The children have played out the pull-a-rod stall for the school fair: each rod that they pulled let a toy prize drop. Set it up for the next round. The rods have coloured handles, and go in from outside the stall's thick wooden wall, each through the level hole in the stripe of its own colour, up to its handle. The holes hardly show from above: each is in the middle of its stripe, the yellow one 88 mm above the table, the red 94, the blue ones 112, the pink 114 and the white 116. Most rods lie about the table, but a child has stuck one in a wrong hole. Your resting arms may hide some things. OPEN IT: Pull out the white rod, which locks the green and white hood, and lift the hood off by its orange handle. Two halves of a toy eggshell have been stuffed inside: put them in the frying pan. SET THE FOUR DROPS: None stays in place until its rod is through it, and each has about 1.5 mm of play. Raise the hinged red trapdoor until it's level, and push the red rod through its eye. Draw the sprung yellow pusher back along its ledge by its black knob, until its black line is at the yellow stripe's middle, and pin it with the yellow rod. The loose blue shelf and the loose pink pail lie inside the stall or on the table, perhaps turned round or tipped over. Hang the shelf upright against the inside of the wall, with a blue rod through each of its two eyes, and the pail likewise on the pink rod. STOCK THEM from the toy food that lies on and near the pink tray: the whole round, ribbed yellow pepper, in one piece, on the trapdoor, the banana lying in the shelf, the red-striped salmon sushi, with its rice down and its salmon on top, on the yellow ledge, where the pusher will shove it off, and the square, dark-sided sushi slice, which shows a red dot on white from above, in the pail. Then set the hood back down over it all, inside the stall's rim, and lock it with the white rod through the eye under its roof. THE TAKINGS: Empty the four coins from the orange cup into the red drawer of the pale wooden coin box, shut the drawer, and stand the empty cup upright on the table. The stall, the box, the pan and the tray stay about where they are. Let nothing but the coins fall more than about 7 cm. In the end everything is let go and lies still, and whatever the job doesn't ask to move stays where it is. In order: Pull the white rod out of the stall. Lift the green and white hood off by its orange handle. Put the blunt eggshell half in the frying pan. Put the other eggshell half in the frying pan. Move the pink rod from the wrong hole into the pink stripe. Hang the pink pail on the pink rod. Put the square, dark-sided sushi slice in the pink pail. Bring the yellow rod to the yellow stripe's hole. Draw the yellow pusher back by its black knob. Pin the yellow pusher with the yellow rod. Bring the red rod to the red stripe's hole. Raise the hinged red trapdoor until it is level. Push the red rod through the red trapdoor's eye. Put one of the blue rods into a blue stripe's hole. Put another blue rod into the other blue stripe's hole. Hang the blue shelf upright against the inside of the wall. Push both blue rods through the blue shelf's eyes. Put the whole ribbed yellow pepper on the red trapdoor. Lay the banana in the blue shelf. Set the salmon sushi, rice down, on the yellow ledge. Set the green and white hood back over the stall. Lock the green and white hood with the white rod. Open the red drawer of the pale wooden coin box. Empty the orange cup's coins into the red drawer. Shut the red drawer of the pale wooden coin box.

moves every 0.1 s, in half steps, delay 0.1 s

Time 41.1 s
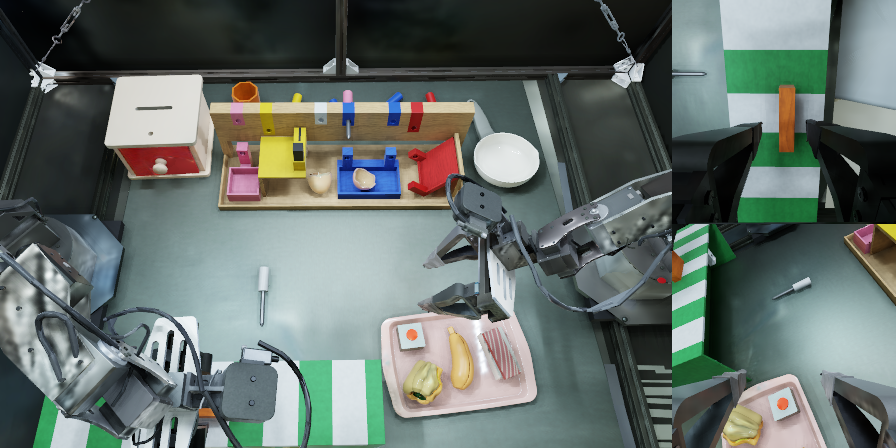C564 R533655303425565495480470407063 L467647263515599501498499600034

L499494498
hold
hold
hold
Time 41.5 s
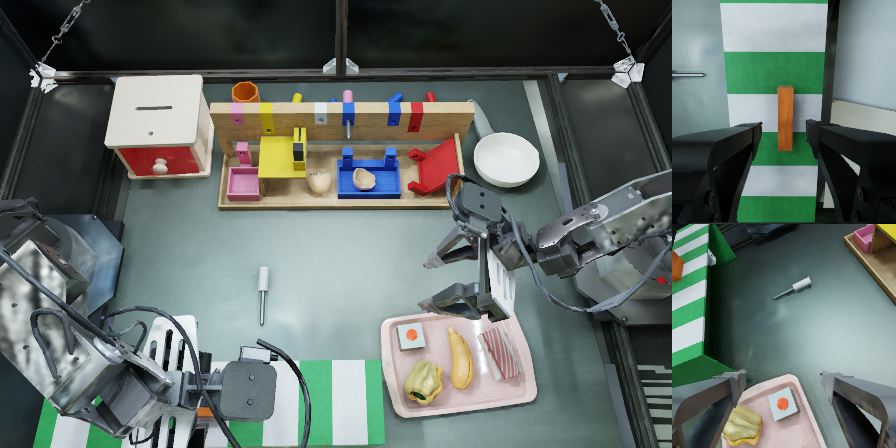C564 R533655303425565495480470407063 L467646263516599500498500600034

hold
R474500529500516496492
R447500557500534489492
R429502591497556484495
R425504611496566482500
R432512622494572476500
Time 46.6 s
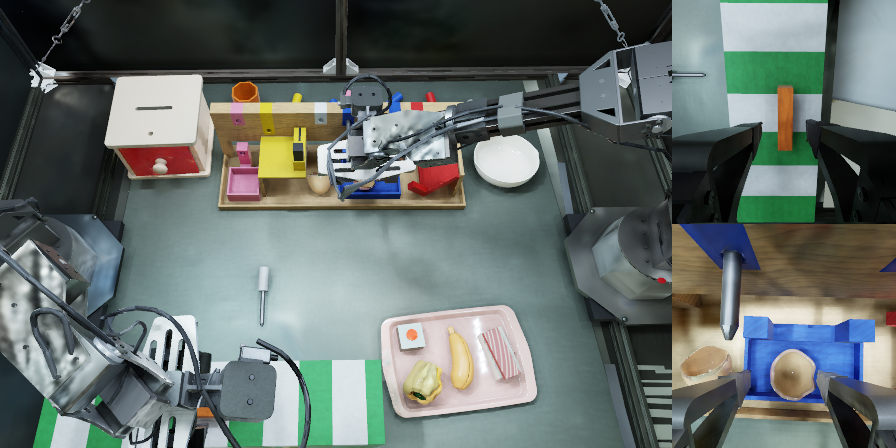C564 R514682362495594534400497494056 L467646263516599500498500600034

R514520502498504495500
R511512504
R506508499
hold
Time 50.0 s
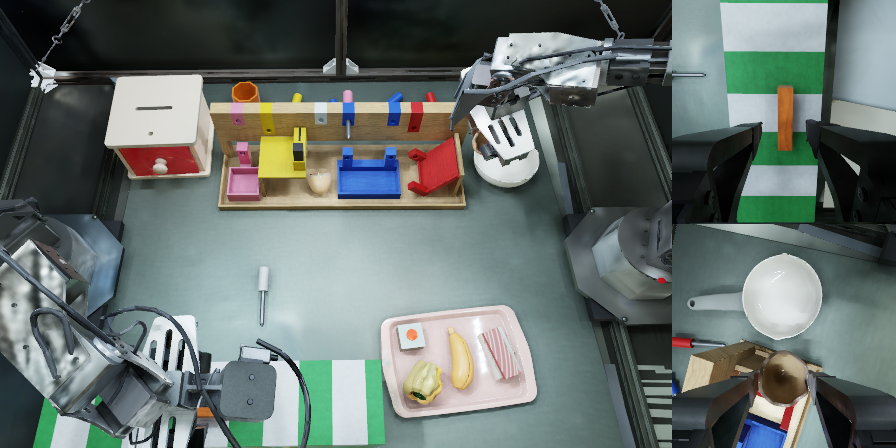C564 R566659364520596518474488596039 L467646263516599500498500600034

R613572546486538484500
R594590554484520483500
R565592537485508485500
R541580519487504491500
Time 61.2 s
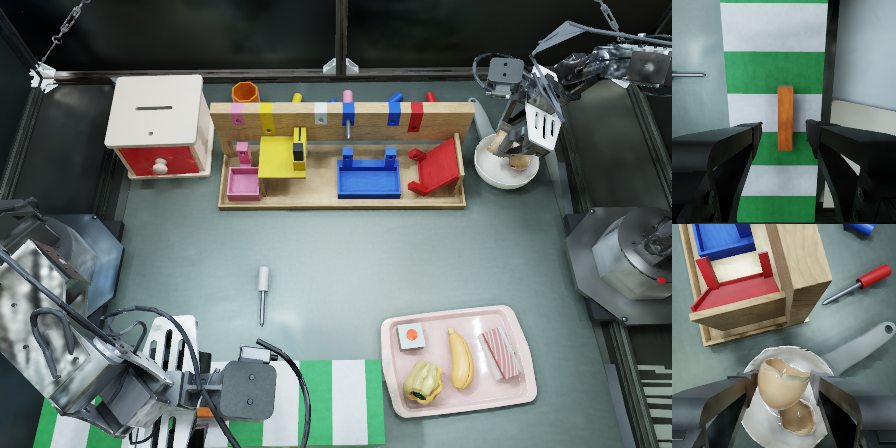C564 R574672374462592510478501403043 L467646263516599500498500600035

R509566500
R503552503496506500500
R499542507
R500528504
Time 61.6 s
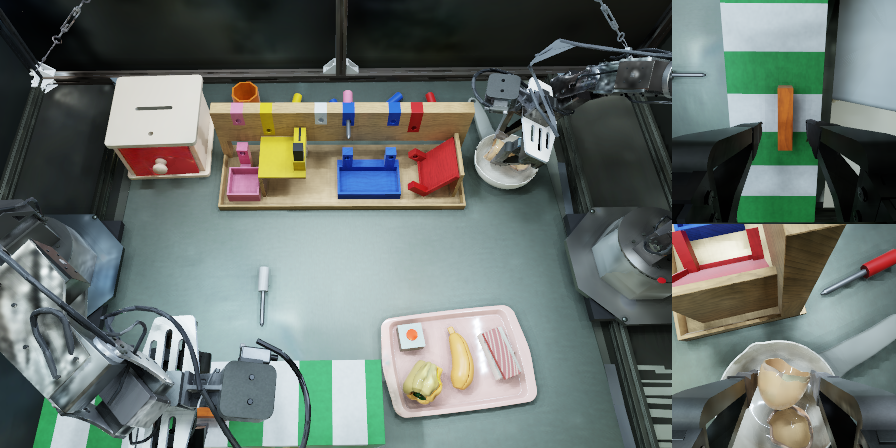C564 R575680375462592512478503402043 L467646263516599500498500600035

R503520501
R502514499
R504512498
R504512498
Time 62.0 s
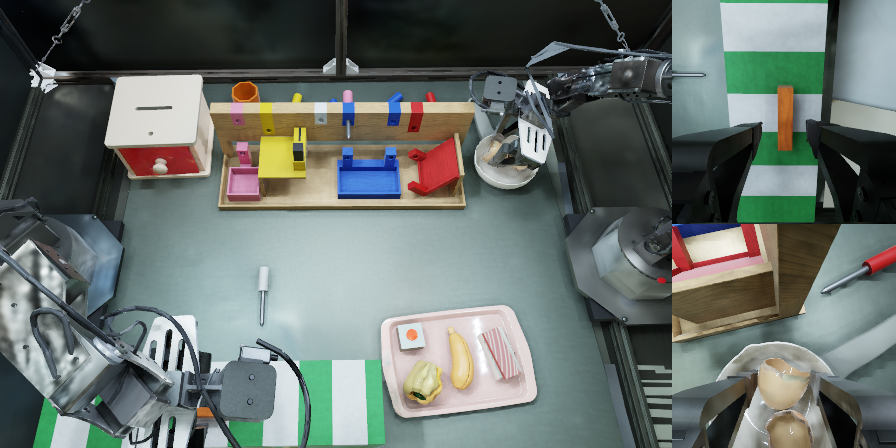C564 R574682376462592511478503403043 L467646263516599500498500600035

R504512500
R504510498
R502506499
R502504499
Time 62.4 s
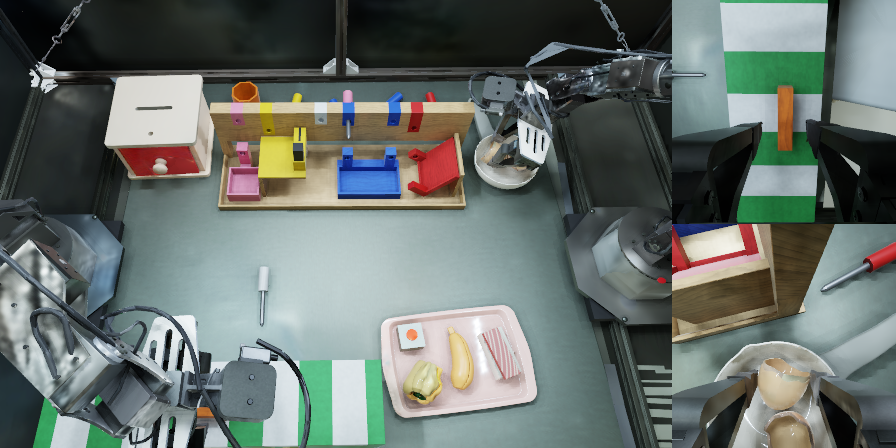C564 R574683376462592511477502403043 L467646263516599500498500600035

hold
hold
hold
R501502497501500502514 L535498530491484509500
R501502497501500502509 L567498557480468518500
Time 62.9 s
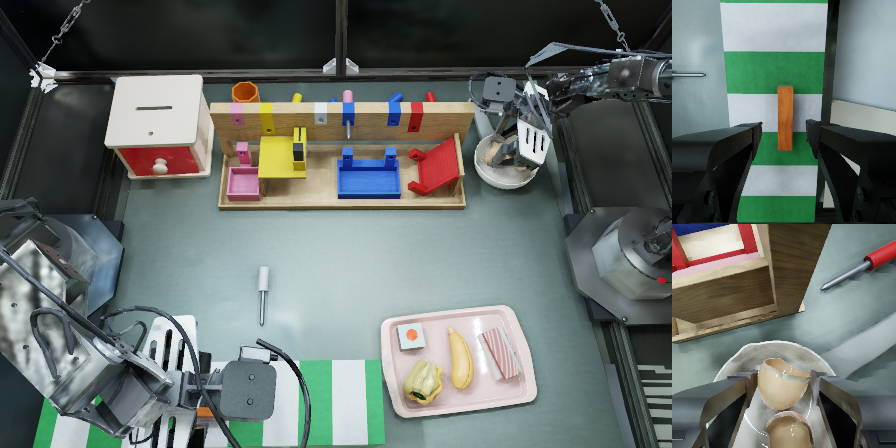C564 R575683376462592510477501403046 L467646263515599499497501600035

L604488596469454518500
L617480614461448515500
R496470506503500501500 L612478623458448508500
R492442512506500504500 L606482628458450504500
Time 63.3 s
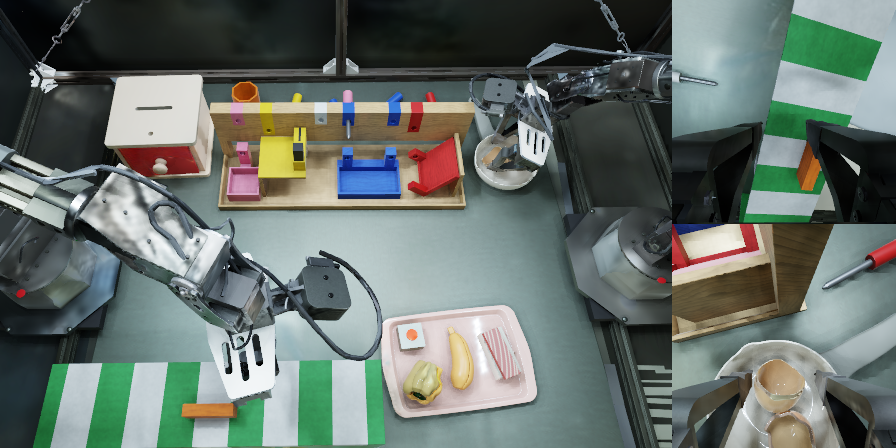C564 R575683375462592510476501403053 L484645279507598484470518594035

R493432510503500503500 L595486633461452496500
R496436502503498501500 L588490638464452492500
R498460501 L577492643466452487500
R494474507 L572494650468454483500
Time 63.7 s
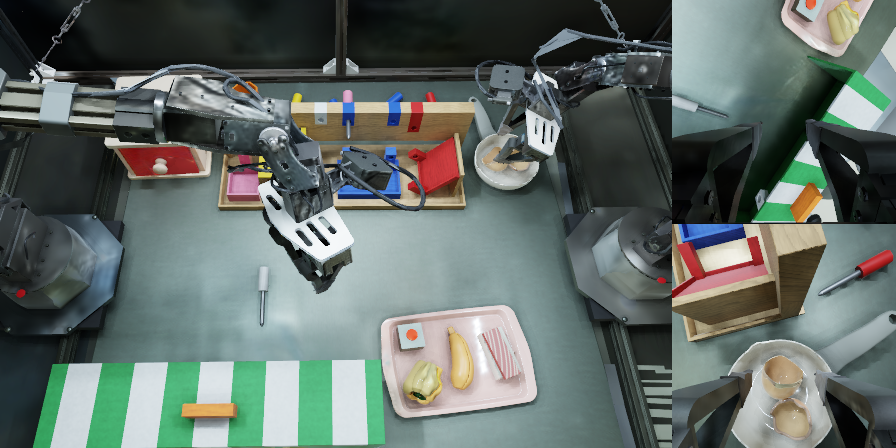C564 R576676375462592510476500403053 L499643303517592465445538574035

R493484510 L557494656472454482500
R492484510 L550492660476454480500
R492486512 L536490664478454479500
R492486512 L528486665479456479500
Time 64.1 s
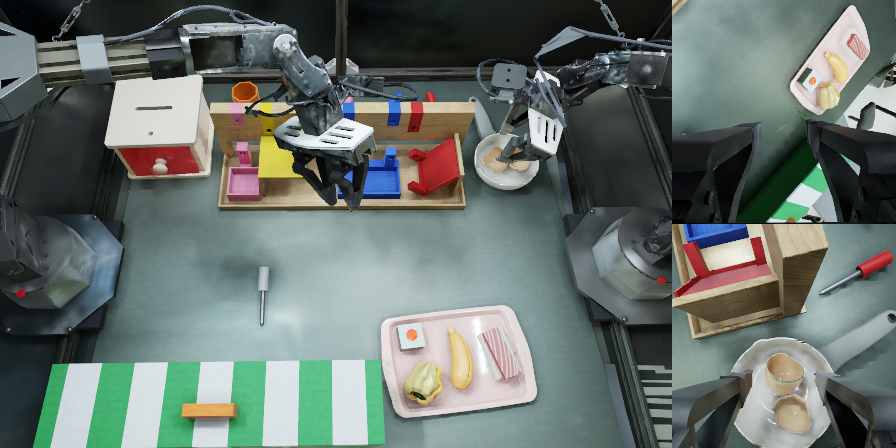C564 R576675374462592510477501403053 L508644331536584459431554549035

R493488510 L514486667483456477500
R497494503 L504486669486456478500
R497496503 L491500666486456478500
L480514660487458480500
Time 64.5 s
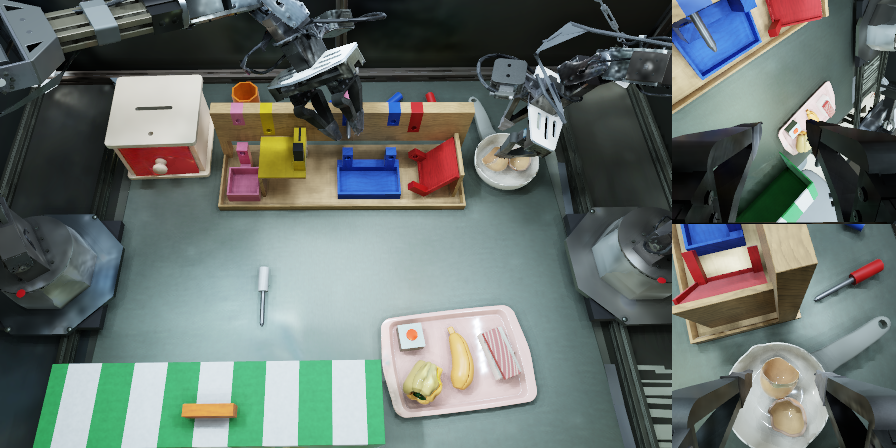C564 R575673376462592511477502403053 L509643360556574464428565523035

L471542651489460481500
L466566640492464482500
L473564602497472484500
L480550573501480487500
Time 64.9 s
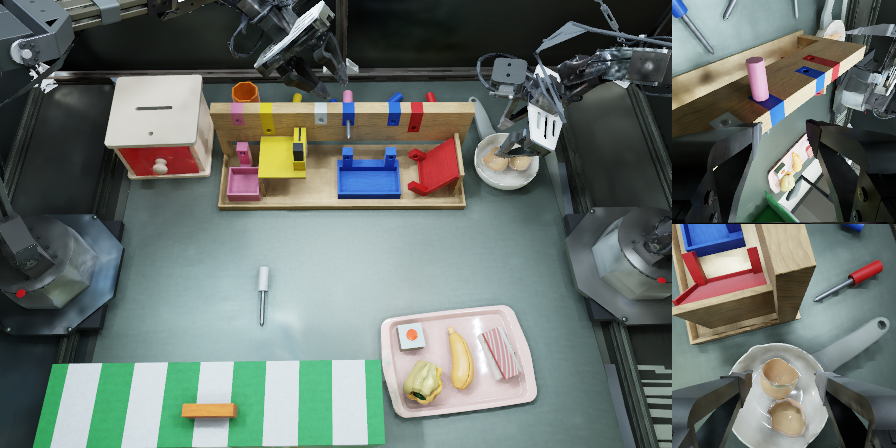C564 R575673376461592511476502403053 L505649384570567473432573505035

L493526534500490491500
L500510509500496496500
hold
hold
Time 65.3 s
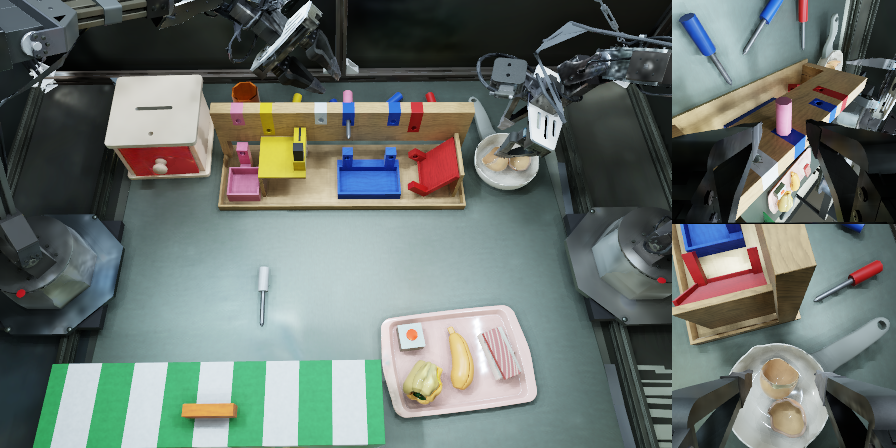C564 R575673376461592511476502403053 L503656393575563480435576500035

hold
hold
hold
hold
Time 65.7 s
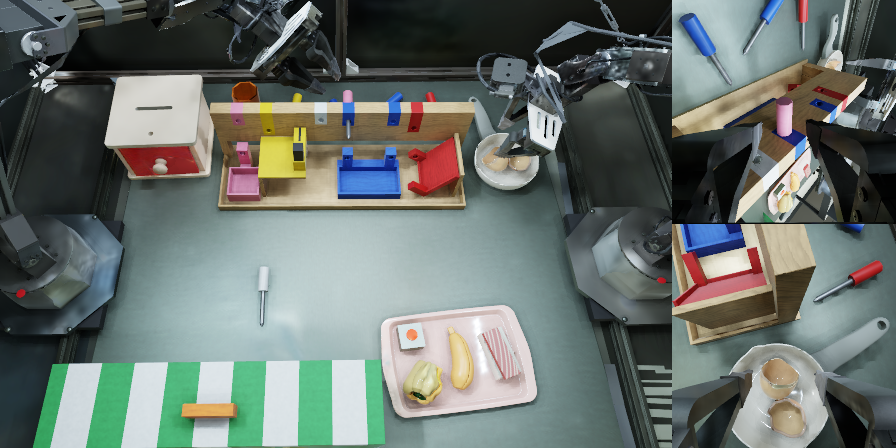C564 R575673376461592511476502403053 L503656393575563480436577500035

hold
hold
L523504492501502497500
L545510484
L549520482501504497500
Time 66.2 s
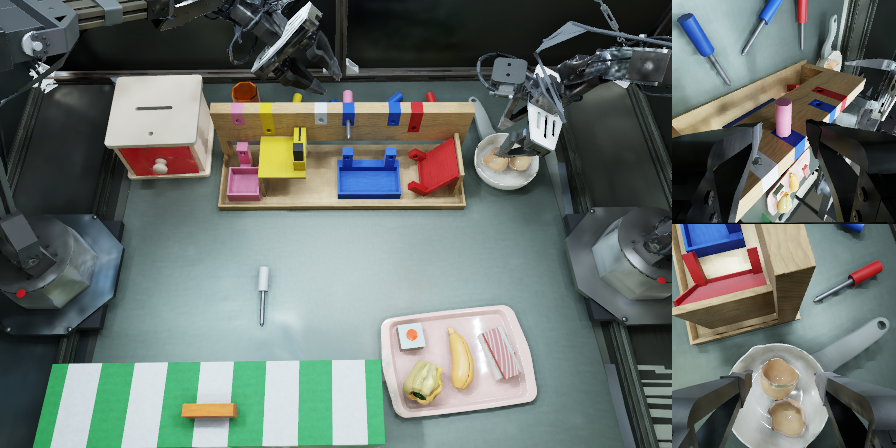C564 R575673376461592511476502403053 L504657393576562481436577500035

L549520482
L531524495499500498500
L519526507498496501500
L510518507
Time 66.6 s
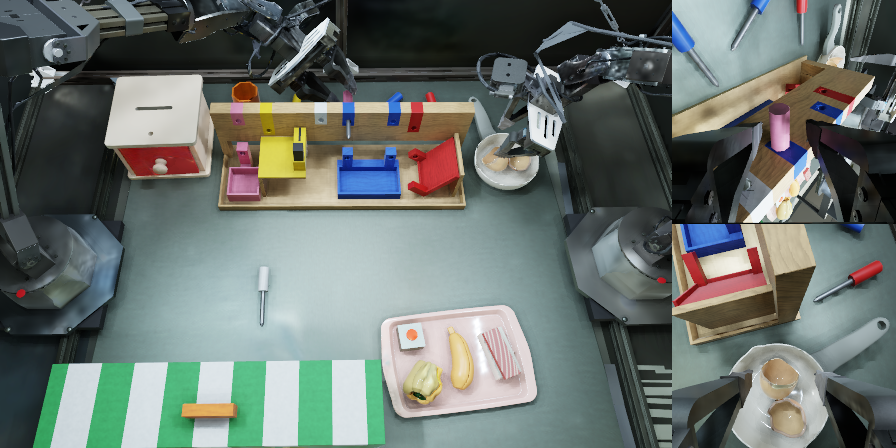C564 R575673376461592511476502403053 L510661390576562479436577500035

L507506506
L508496503
L508498503
L508498503
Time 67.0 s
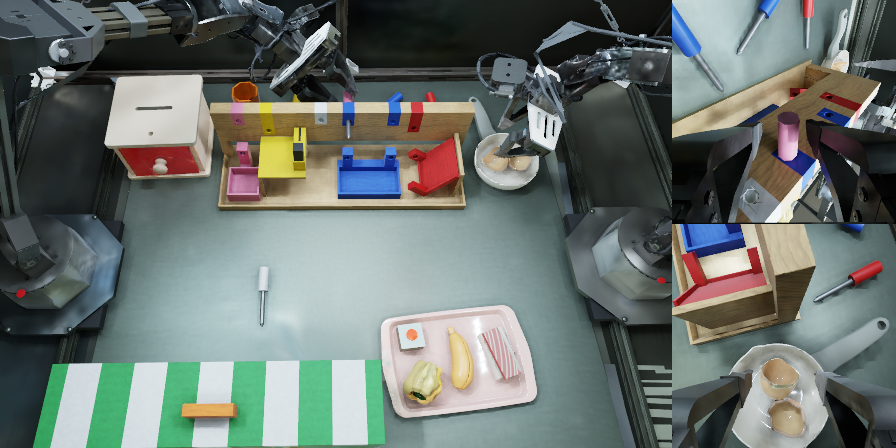C564 R575673376461592511476502403053 L510663390575562480436577499035

L504498500
L503498501
hold
L504496498502500499466
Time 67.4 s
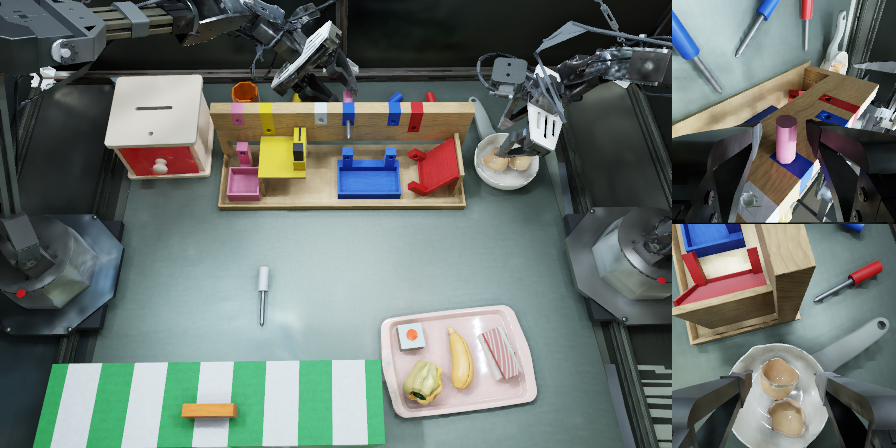C564 R575673376461592511476502403053 L511663391576562480436577499035

L502498499502500499466
L501500497500500500480
L499498498500502500487
L500500500500500500487
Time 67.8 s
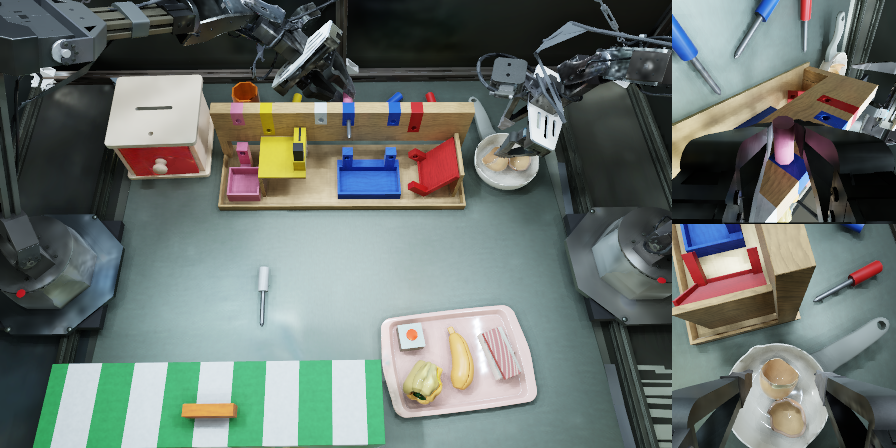C564 R575673376461592511476502403053 L511663391576562480436577499015

L499500498500500500487
L496500506
L495500513500498500490
L491500524
L490502531
L495500528
L502500519500500500490
L503500512
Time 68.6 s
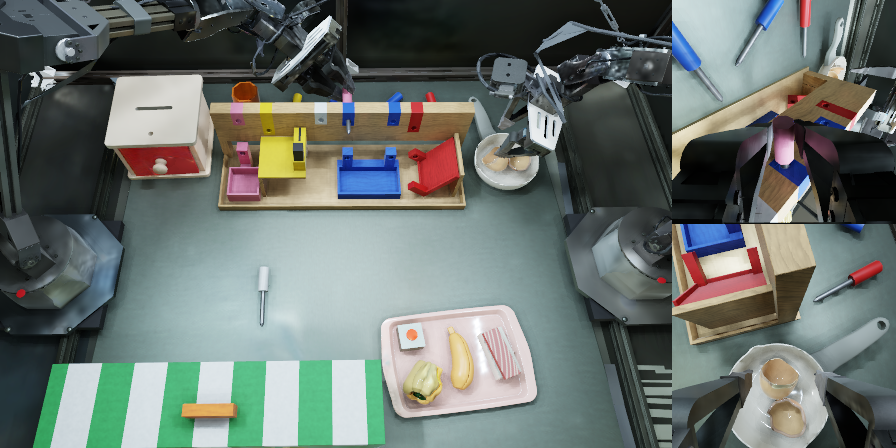C564 R575673376461592511476502403053 L511663393576562480436577499015

L501500508
L499498507
L500500509
L499498507
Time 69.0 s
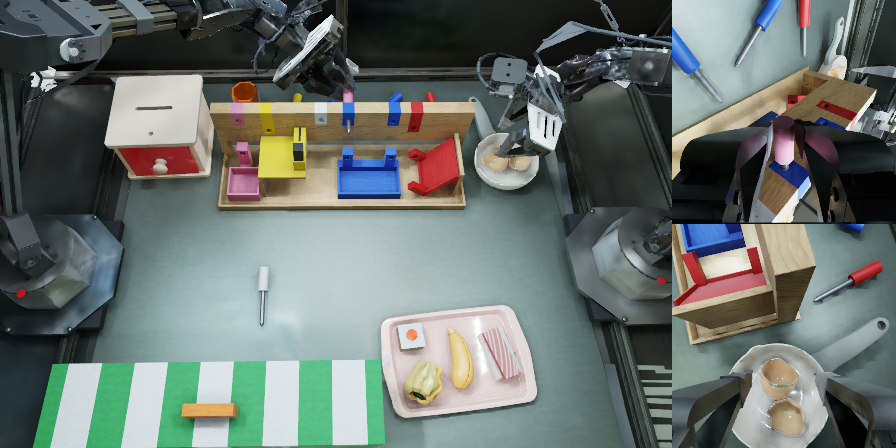C564 R575673376461592511476502403053 L511663394575562479436577500015

L499500507
L499498507
L500500504
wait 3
L500498509
L498498516
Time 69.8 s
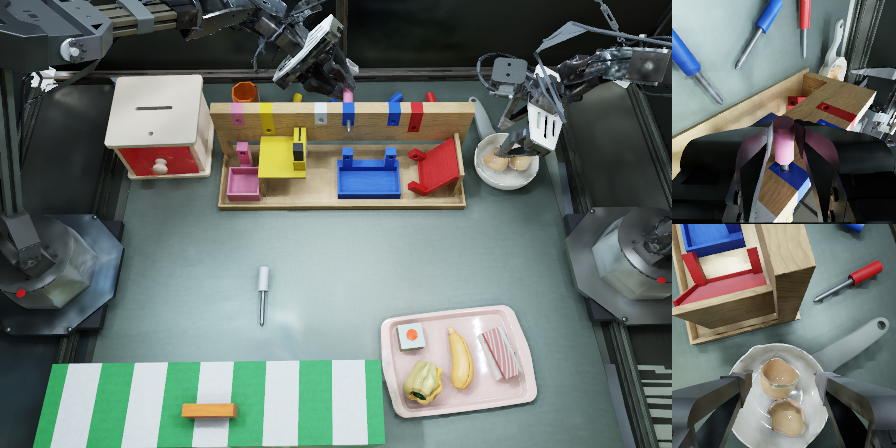C564 R575673376461592511476502403053 L511663394576562480436577500015

L498498521
L497498519
L499496518
L501496517
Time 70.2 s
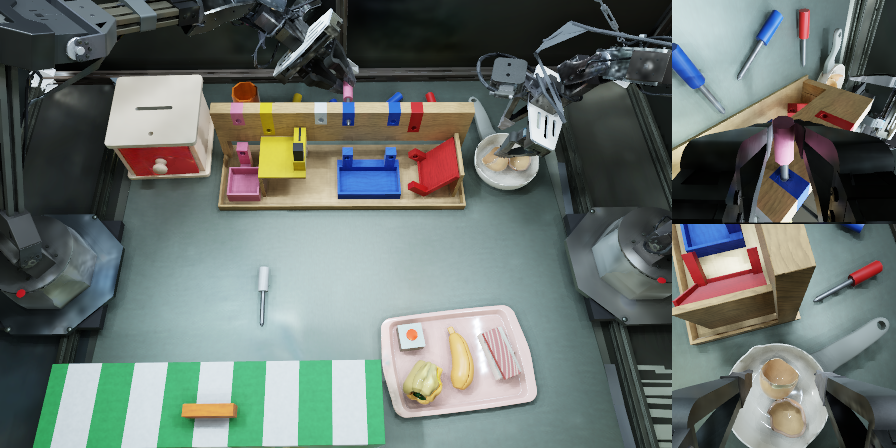C564 R575673376461592511476502403053 L511663398576562480436577500015

L499498512
L500496504
hold
L500496496
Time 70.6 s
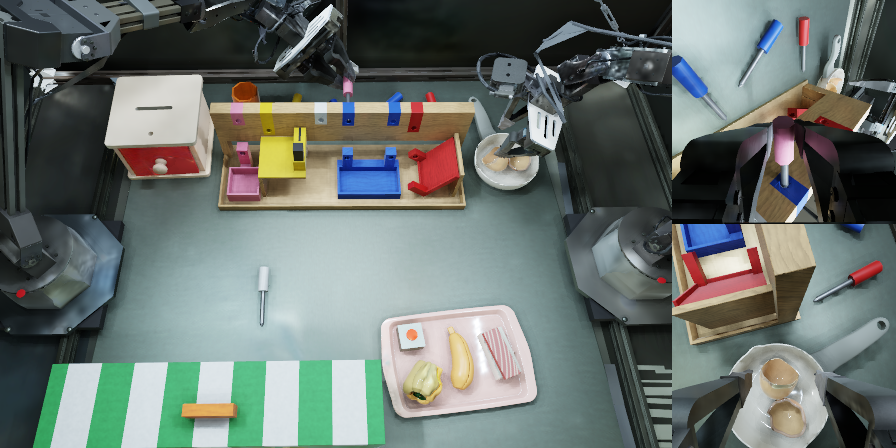C564 R575673376461592511476502403053 L511663400576562481436577499015

L499496498
L500496496
L499496498
hold
L501496497
L499496498
L501496497
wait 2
L500498504
L500496511
L499498518
L499500522
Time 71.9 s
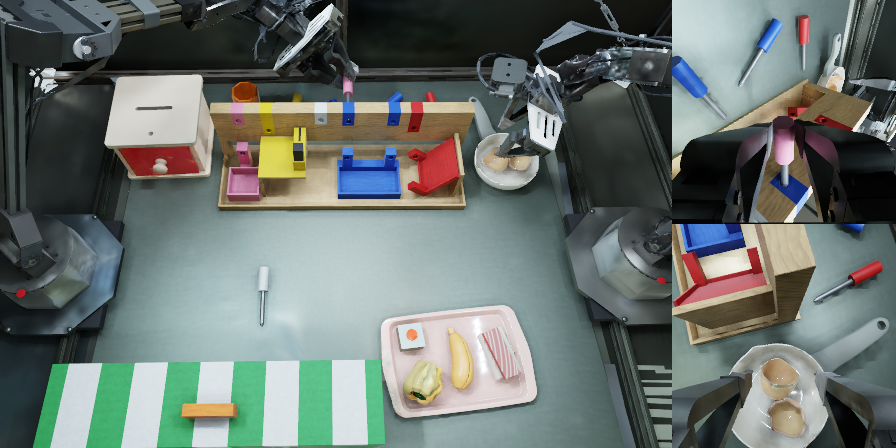C564 R575673376461592511476502403053 L511663400575563479436577500015

L499498531
L497498537
L495500544
L497498543
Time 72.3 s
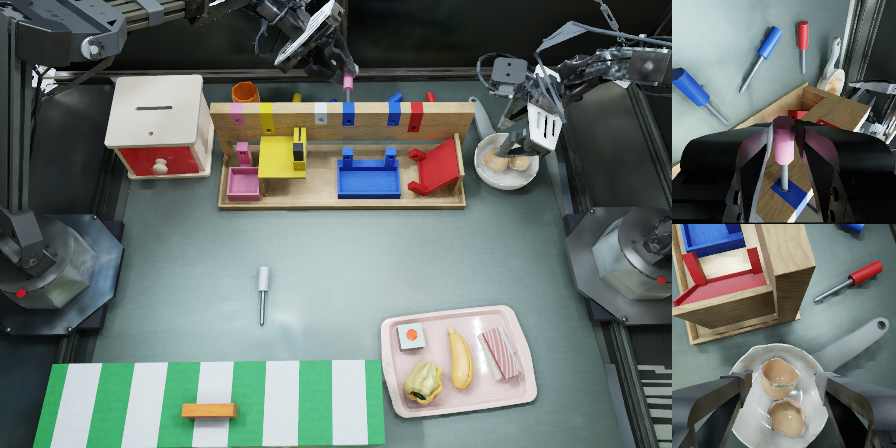C564 R575673376461592511476502403053 L511663403575563478436577501015

L497500532
L498510514
L497512503
L498512501
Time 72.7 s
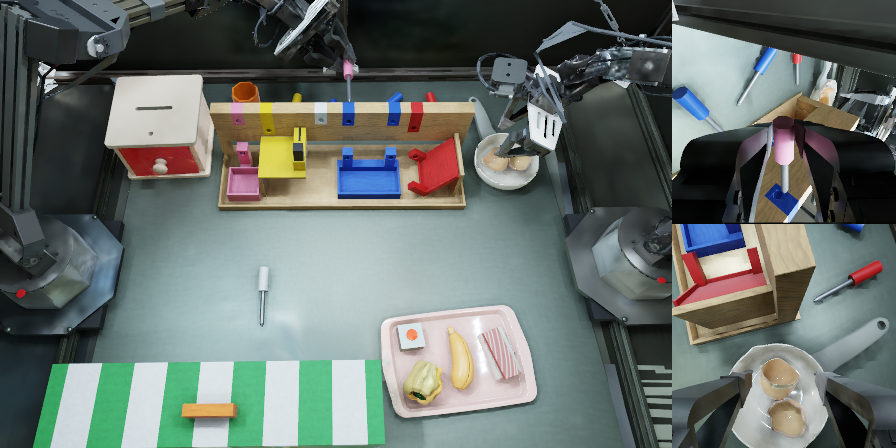C564 R575673376461592511476502403053 L511661408576561480437578499015

L498512501
L498512501
L498512501
L498508501
L498506501
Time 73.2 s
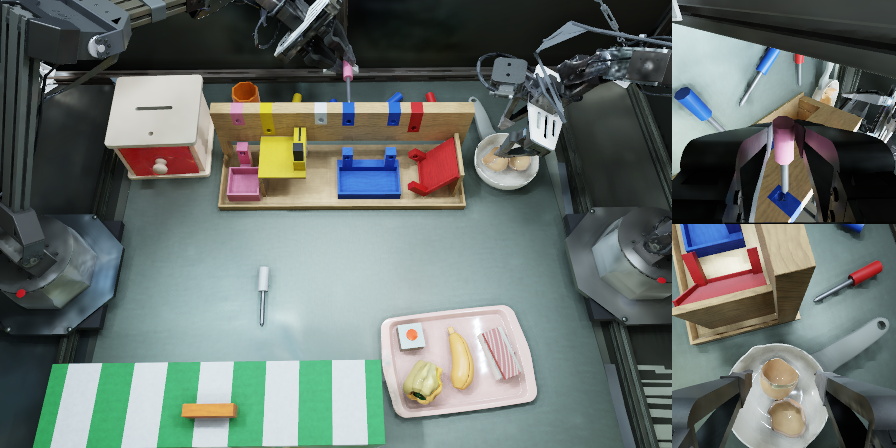C564 R575673376461592511476502403053 L511662408576562480437577499015

hold
hold
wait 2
L459490501496500511490
L418480502490498522490
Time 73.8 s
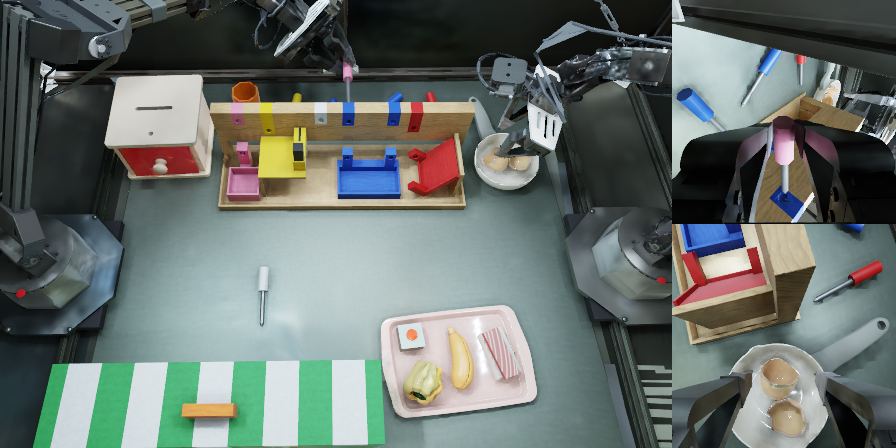C564 R575673376461592511476502403053 L510663408575563480436577499015

L384464510490496535490
L369456515491496543490
L362476516491498559490
L362496516492500569490
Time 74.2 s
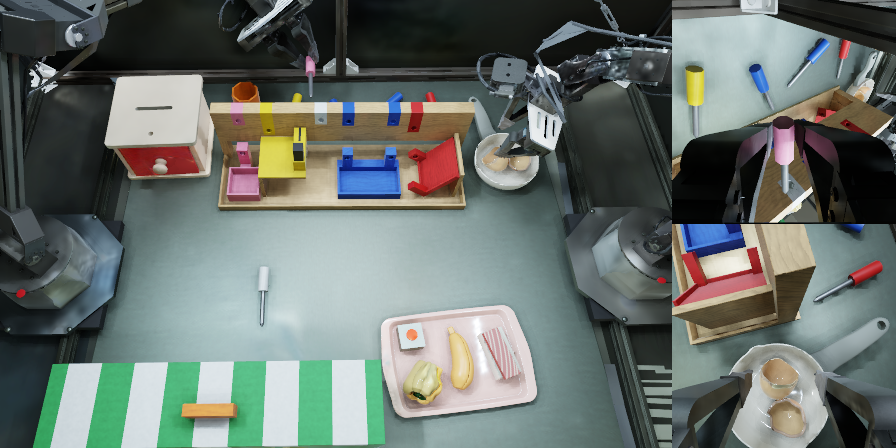C564 R575673376461592511476502403053 L491661410559577475420559492015

L376502512500506579490
L384510510510510585490
L415512496513510569490
L448504477512512547490
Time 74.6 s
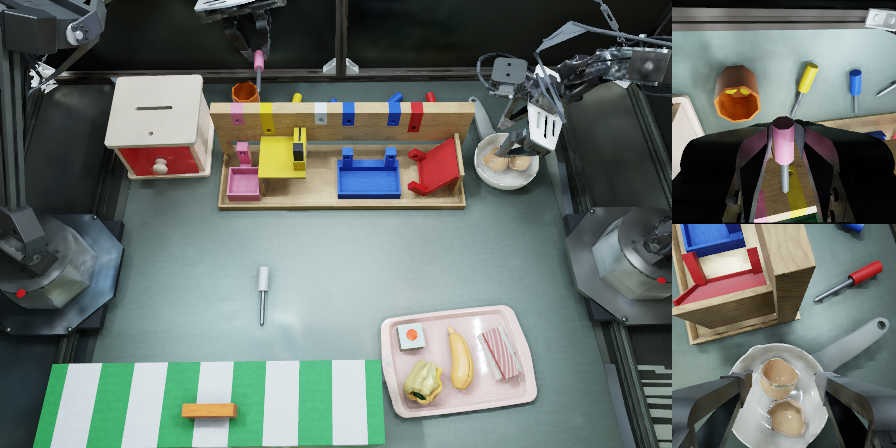C564 R575673376461592511476502403053 L470662412523594473403522494015

L473502475509506525490
L482498475505500511490
L489492485
L492490493
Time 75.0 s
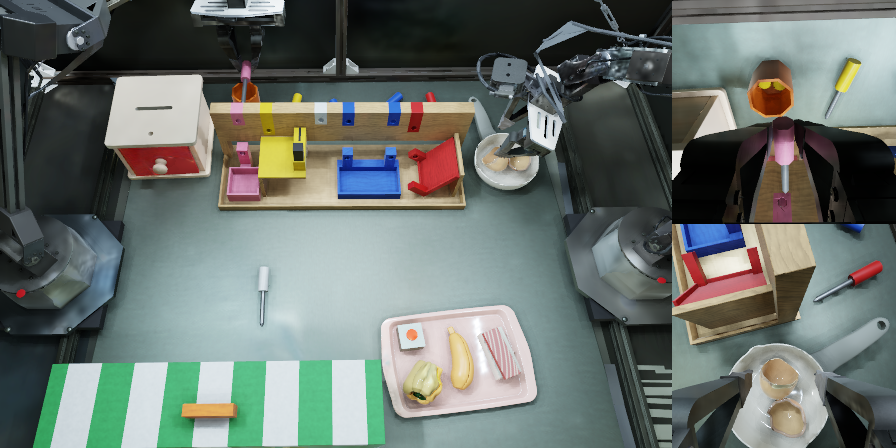C564 R575673376461592511476502403053 L464665408502597476400502500015

L496488495
L498488495
L498488496
L498488496
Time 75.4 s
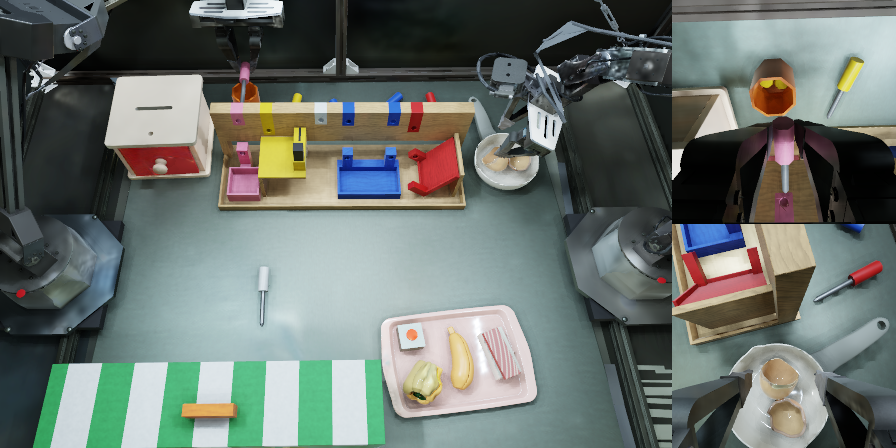C564 R575673376461592511476502403053 L463665408502597476400502500015

L498492496
L499496498
hold
hold
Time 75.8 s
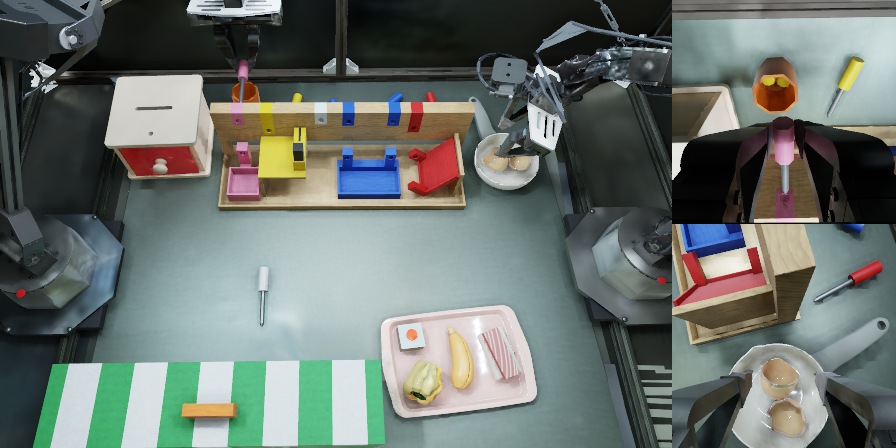C564 R575673376461592511476502403053 L463664408502597478400502499015

hold
L499500494
L500498489
L502498486
L503498488
L502500490
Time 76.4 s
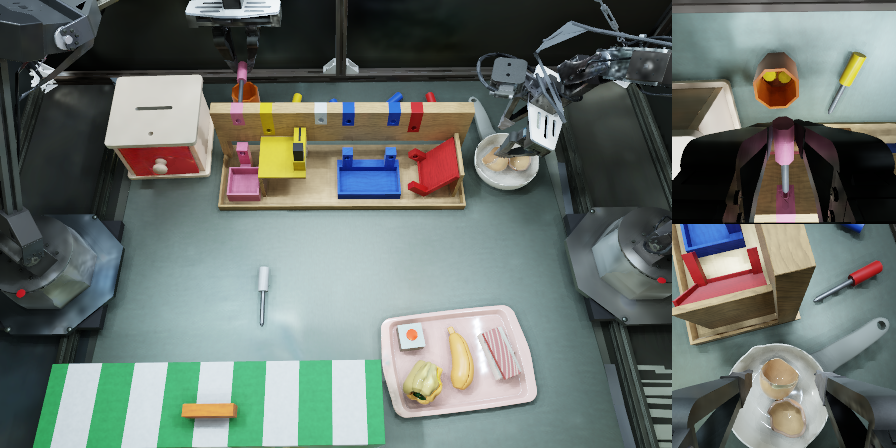C564 R575673376461592511476502403053 L463663406502597478400502499015

L502502490
L504500489
L502500490
L501500488
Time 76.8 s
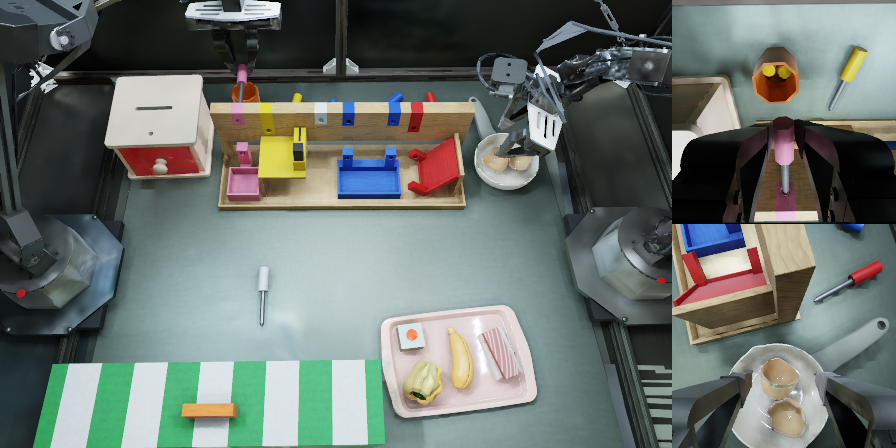C564 R575673376461592511476502403053 L463663405502597478400502499015

L503500488
L502502486
L502502484
L503500488
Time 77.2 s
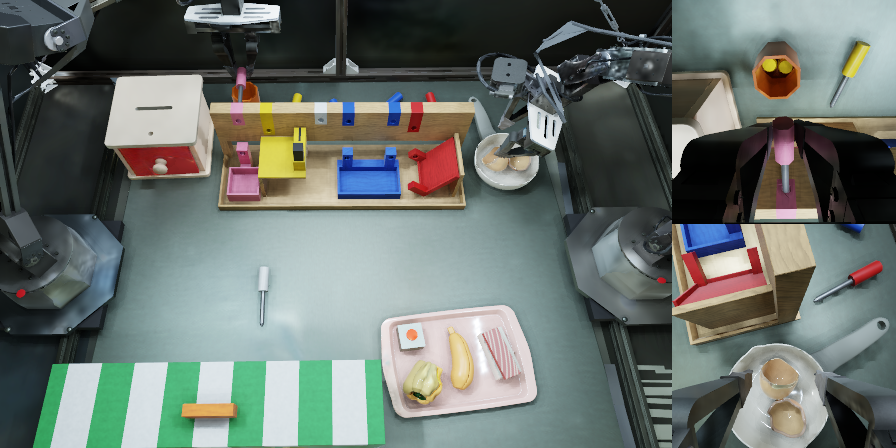C564 R575673376461592511476502403053 L463663403502598478400502499015

L505500491
L505500496
hold
L503502497
